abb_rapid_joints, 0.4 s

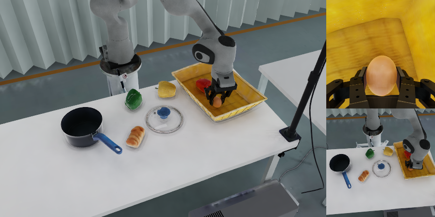R joints 12 37 13 -106 -12 141 2, 579 269 51, -1 0 -100, -24 -97 0, 41. Camera 1455 -422 1050, -65 31 -69, 43 90 0
MoveAbsJ [12.1,36.7,13.4,-106.1,-12.2,140.9,1.7], vmax, fine, tool0;
g_MoveTo 40.7;

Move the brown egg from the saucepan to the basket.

MoveAbsJ [12.5,38.2,13.0,-105.3,-12.6,141.7,2.0], vmax, fine, tool0;
g_MoveTo 59.8;
